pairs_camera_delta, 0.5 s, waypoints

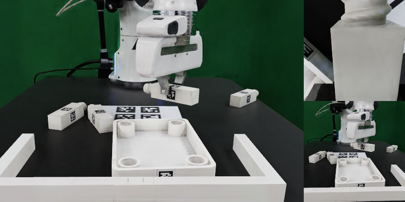R 42 -28 654, -2 97 26, 59 -20 78, 30. Camera 239, 2 -96 -28

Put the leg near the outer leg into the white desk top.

position x=-21 y=+50 z=-139 rotation rx=+1.7 ry=-34.6 rz=-9.6 grip=-15
